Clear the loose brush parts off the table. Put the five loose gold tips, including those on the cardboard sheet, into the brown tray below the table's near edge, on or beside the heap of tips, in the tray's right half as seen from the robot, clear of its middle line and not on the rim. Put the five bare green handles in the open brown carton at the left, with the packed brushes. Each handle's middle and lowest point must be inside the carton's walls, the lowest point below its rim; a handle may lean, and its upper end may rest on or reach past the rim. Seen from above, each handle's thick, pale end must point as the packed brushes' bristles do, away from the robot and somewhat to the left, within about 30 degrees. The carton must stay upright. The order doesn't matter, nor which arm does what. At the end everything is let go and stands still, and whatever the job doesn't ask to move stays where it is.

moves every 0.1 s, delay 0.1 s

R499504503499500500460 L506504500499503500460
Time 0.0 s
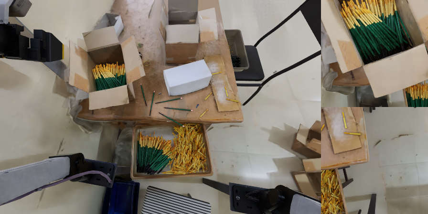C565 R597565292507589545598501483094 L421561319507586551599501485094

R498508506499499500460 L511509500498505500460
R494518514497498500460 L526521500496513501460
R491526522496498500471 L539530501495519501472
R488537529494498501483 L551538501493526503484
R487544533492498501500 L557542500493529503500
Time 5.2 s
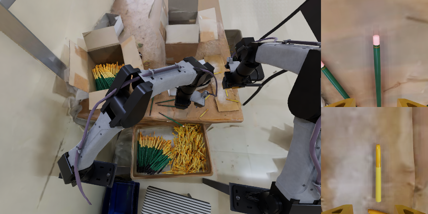C565 R575652342499600508600501503027 L514653323485599503482500402028

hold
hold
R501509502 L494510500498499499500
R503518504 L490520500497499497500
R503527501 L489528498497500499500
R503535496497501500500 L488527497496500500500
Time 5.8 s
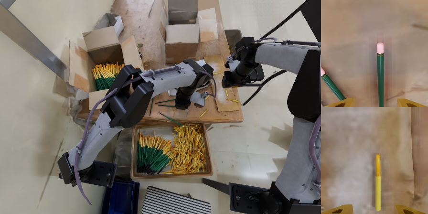C565 R575653344499599511600501503027 L513657323486599503483501401028

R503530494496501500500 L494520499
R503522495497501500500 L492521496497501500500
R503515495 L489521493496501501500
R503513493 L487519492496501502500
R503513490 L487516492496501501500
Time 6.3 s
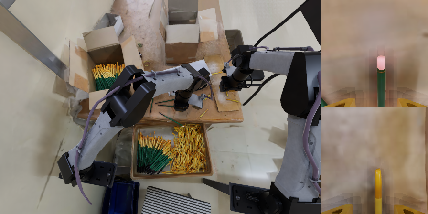C565 R575661343499600510600501503027 L513662323487599504483502401028

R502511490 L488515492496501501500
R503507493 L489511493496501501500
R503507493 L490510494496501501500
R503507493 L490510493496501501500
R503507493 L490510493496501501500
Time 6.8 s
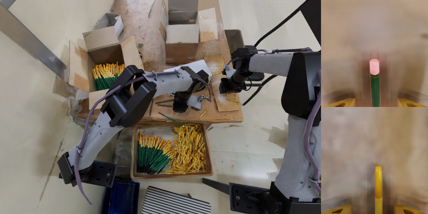C565 R575663342499599510600501503027 L512664323487599504483502401028

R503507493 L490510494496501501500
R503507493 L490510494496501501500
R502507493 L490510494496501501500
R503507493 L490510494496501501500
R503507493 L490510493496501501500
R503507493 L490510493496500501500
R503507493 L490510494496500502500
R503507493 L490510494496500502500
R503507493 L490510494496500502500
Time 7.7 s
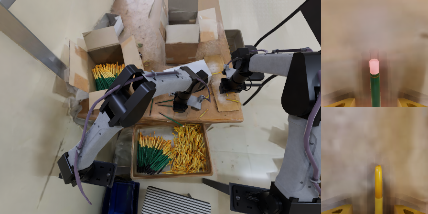C565 R575663342499599510600501503027 L512664323488599504483502401028

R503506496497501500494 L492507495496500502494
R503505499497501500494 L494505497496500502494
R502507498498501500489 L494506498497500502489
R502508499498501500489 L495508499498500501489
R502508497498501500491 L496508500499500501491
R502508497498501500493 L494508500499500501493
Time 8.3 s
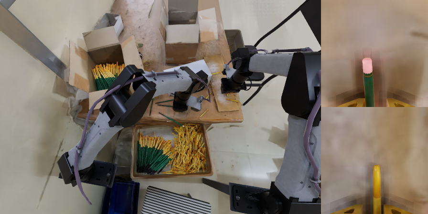C565 R576663342499599510600500502011 L511664321487599502483500401012

R502507498498501500495 L495507501499500501495
R502507498498501501495 L495506501498500501495
R502500500 L497499502
R502493502 L498493504
R501488504498501501504 L500486505499501500504
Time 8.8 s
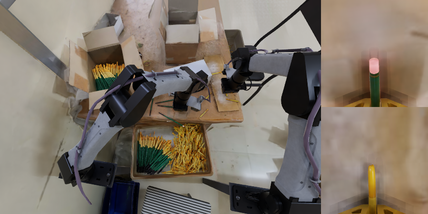C565 R576663341500600509600500502004 L511664321487599501483499401005

R502484508 L503481506
R501476508502500501500 L500465507501498498500
R499469504503499501500 L497448509502494497500
R492465492503495501500 L492431516503486493500
R487460484505491501500 L490416524506479489500
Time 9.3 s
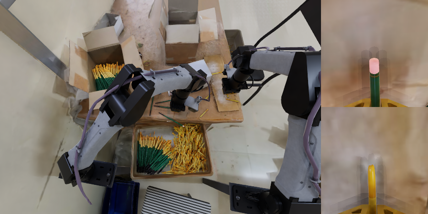C565 R576661339500600504600500503004 L507661319480598496484493402005

R477464468505486501500 L483409529508471487500
R471472459505481501500 L475412527507467489500
R468482451504479501500 L468420524505464490500
R468487449503478501500 L465425524505463490500
R468490448503478502500 L465428528507462489500
